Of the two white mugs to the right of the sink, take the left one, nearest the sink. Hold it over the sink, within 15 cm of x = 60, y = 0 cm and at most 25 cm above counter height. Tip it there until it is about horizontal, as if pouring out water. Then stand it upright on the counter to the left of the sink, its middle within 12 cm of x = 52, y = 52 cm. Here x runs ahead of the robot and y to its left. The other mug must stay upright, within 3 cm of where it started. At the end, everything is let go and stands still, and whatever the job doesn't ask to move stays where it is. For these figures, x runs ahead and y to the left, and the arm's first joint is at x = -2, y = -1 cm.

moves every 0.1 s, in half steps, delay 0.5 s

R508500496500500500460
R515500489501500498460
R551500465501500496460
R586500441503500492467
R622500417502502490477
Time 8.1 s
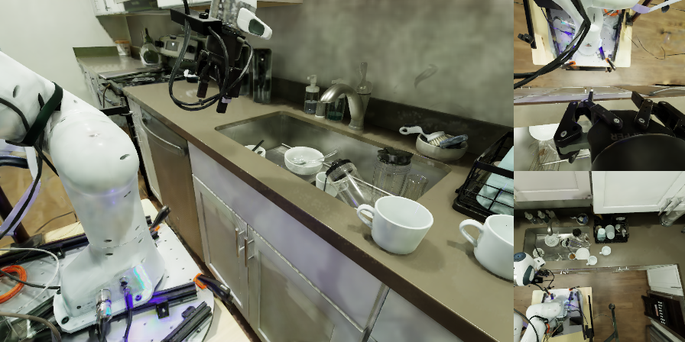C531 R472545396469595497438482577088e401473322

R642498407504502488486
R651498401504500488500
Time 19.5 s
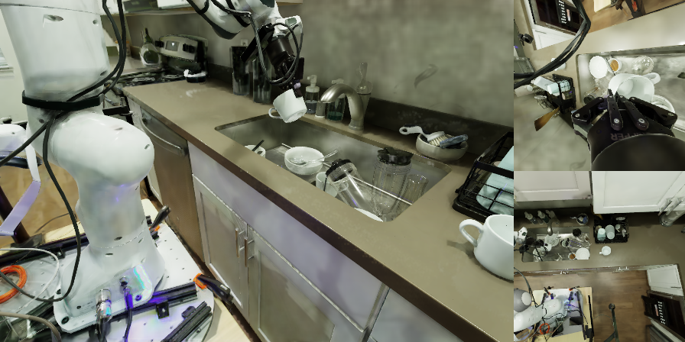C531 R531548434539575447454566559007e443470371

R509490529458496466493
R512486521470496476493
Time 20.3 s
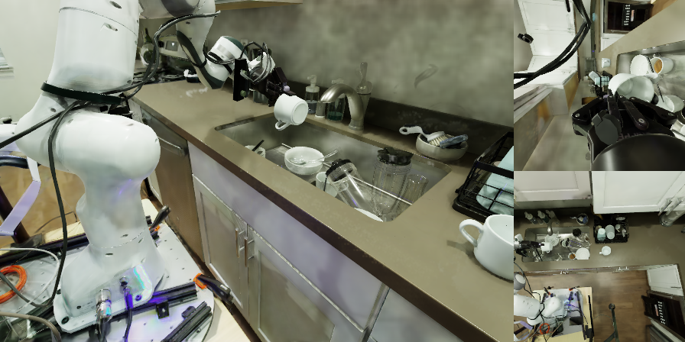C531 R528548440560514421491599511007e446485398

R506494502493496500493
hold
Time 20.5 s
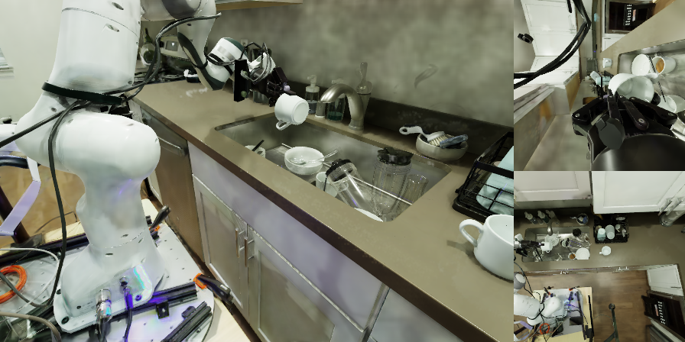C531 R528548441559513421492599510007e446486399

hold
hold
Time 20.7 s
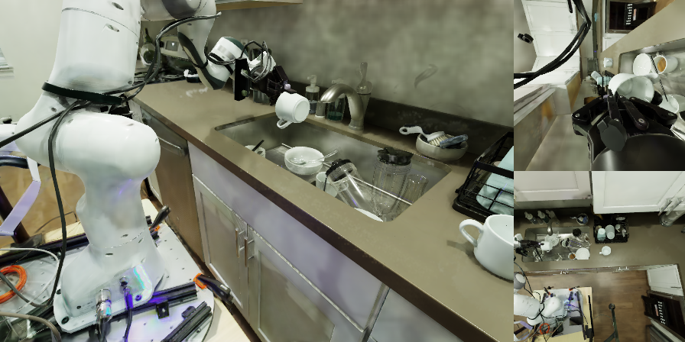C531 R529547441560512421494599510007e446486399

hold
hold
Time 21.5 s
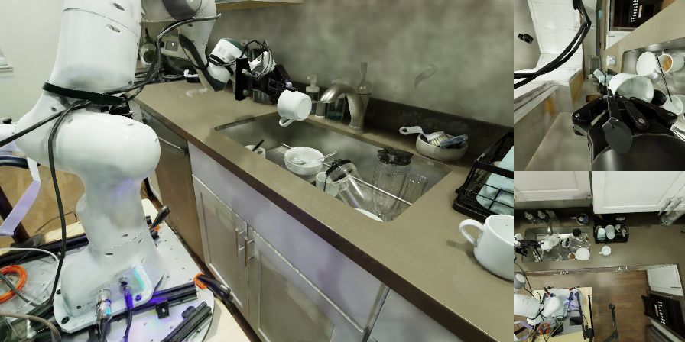C531 R530545441561508421494600506007e446486399

R515502469571500555493
R510504468577500557493
R505508469577500557493
R501514474578498555493
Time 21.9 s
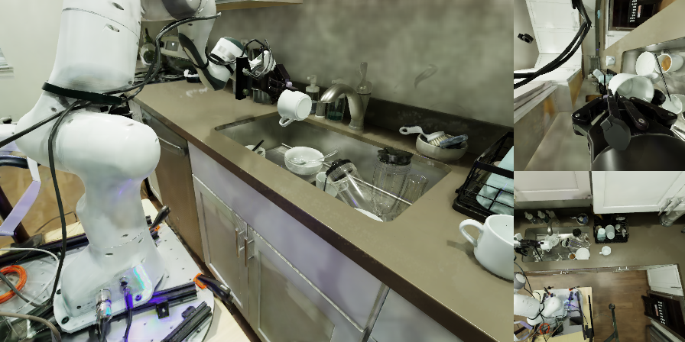C531 R530546441561512422492599509007e446485398

R498520479578498555493
R498524486580500554493
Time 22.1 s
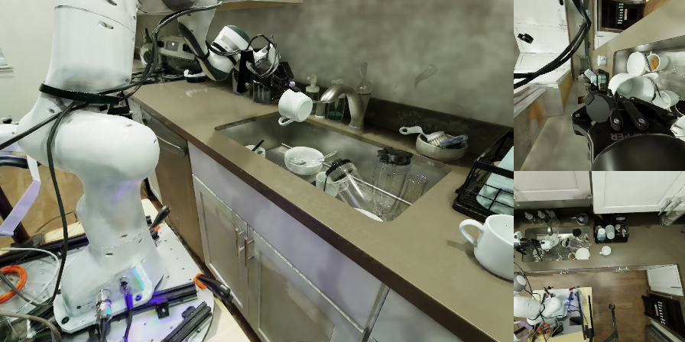C531 R532546440558529424482596522007e447481393

R498524489581502552493
R496522499581502552493
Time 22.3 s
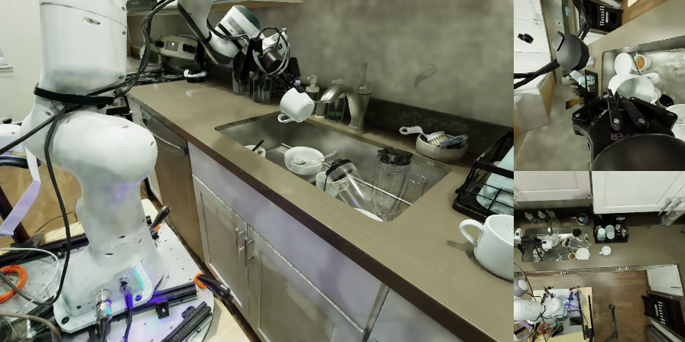C531 R534546438552550430468587538007e447476385

R495520507582502550493
R481516531575504546493
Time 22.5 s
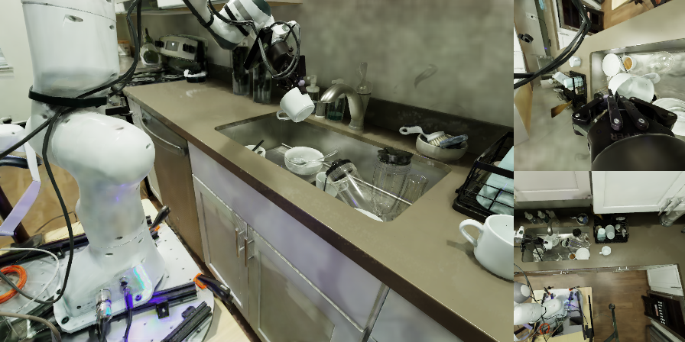C531 R536547435541572444454569555007e446471375

R469512554570506540493
R440502595556506528493
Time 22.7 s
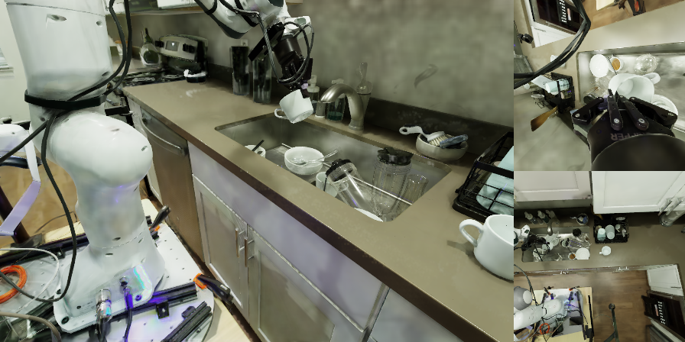C531 R536549433532583454447556564007e445470369

R418496626543506518493
R397488650530508509493
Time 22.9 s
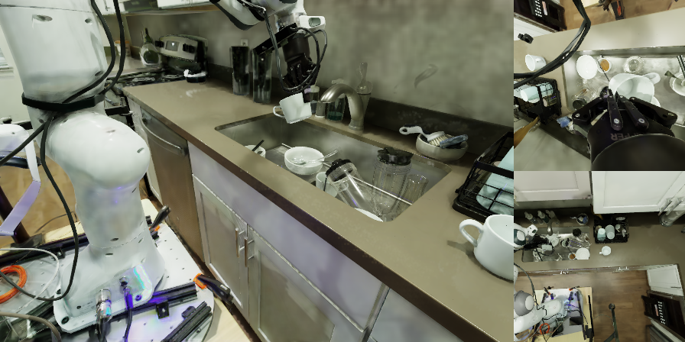C531 R536552431515595473439530573007e444468363

R384482665522508503493
R379480672517512500493
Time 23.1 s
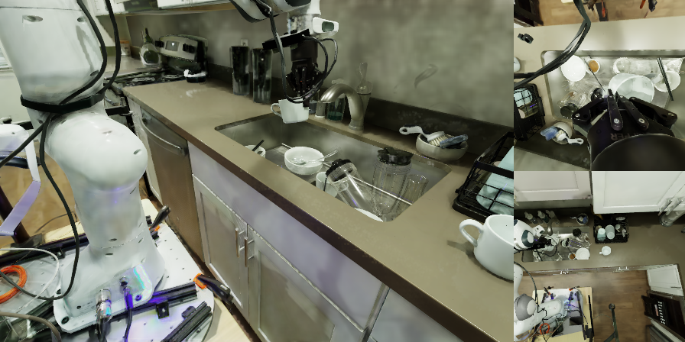C531 R534554431502599488437511577007e444467361

R382482674516512499493
R387482675514514500493
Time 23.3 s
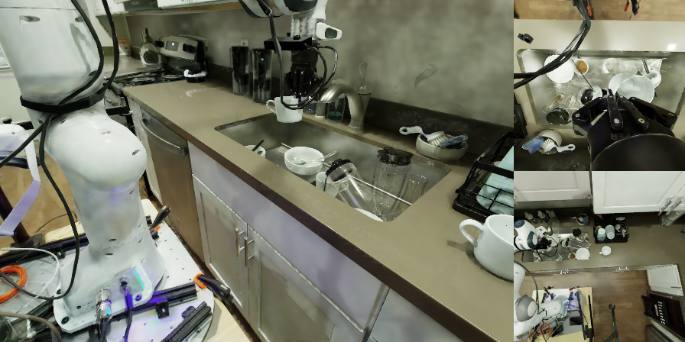C531 R531556435497600495436502577007e444467360

R394482678514514500493
R399482681513514502493
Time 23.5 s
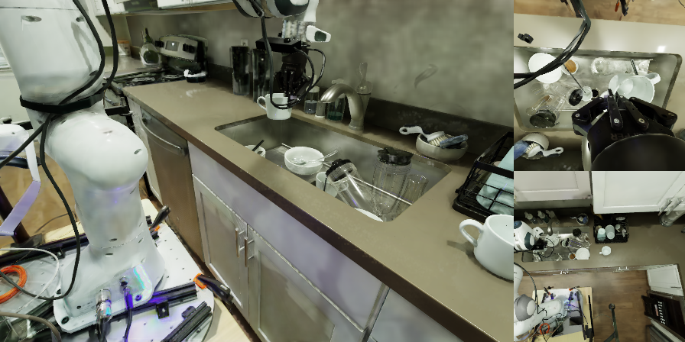C531 R520556447494600500434496575007e443467362

R400484684513514502493
R401494685512514504493
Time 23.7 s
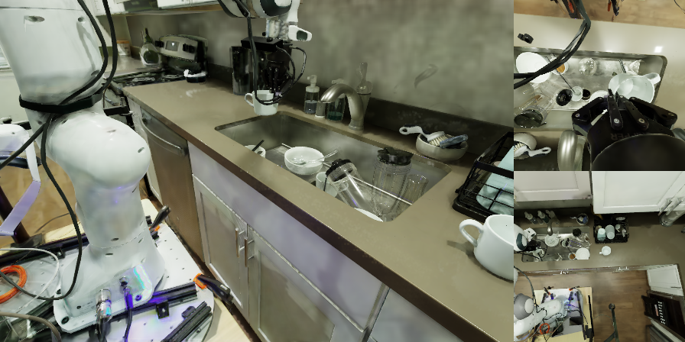C531 R512556455495600500434497575007e442467363

R400504684510514502493
R402526681510514502493
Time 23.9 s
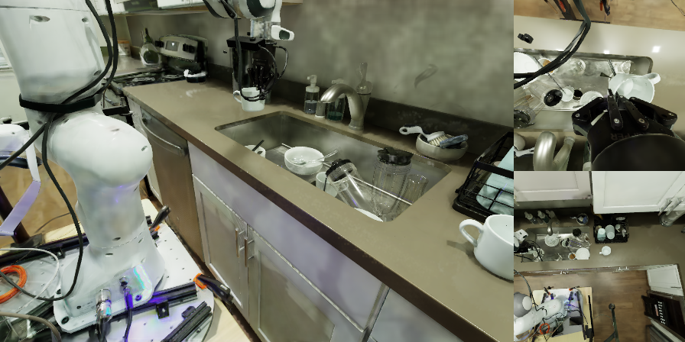C531 R502556466495600501434497575007e441468366

R403546679510514502493
R418560665510514502493
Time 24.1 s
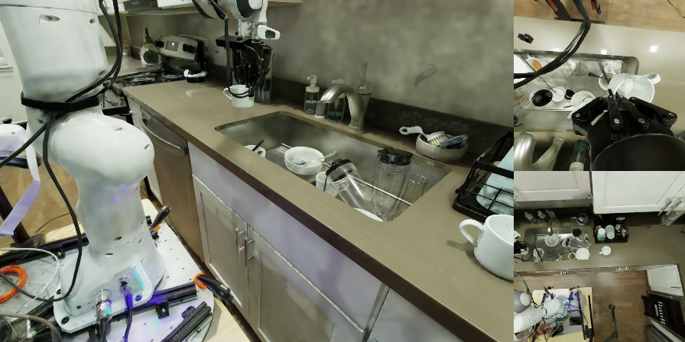C531 R490556479496600502434496575007e441469371

R431568650510514502493
R456566621509514504493
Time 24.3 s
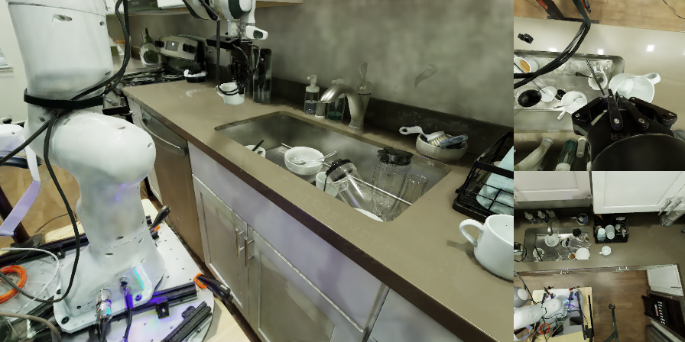C531 R483557487495600502434495575007e441471376

R475560595509514504493
R494544571512514504493
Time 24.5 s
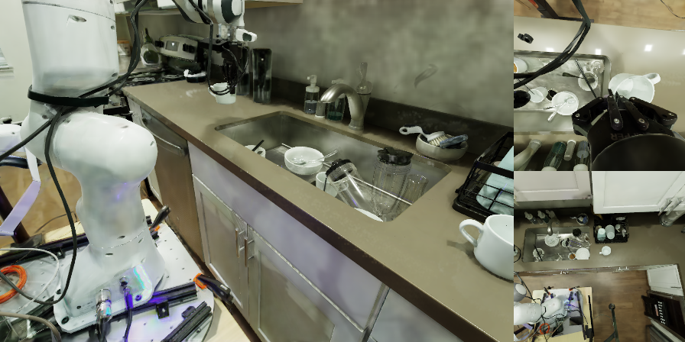C531 R474560498496600502434495575007e442474383

R502532556512514504493
R505516545512514504493
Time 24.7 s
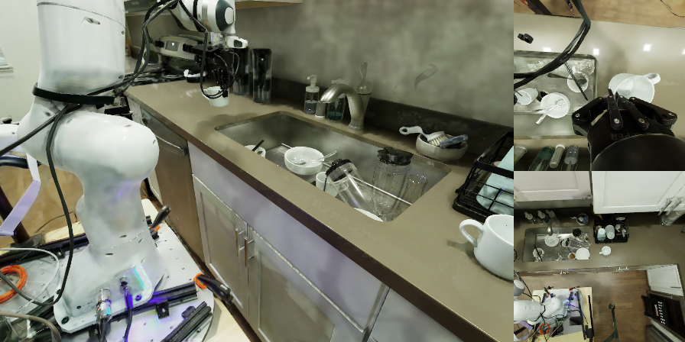C531 R466566507496600502434496575007e442478390

R503512537509514504493
R503514531509514504493
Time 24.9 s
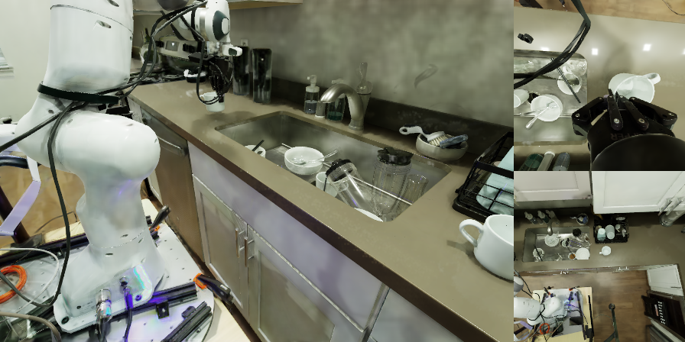C531 R461575514496600501434496575007e443483397

R503514531509514504493
R503514531509514504493
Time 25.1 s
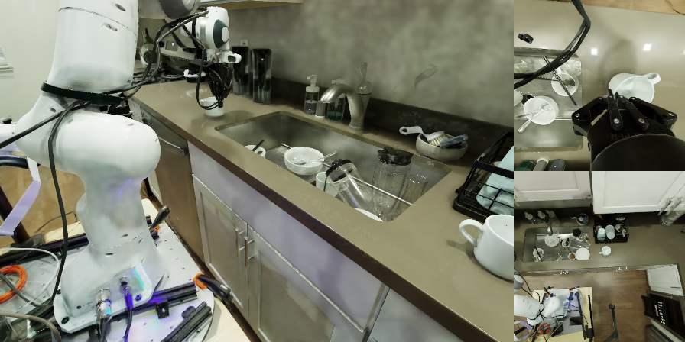C531 R461578516496600502434496575007e443485399

R502514528508514503493
R502514528507514505493
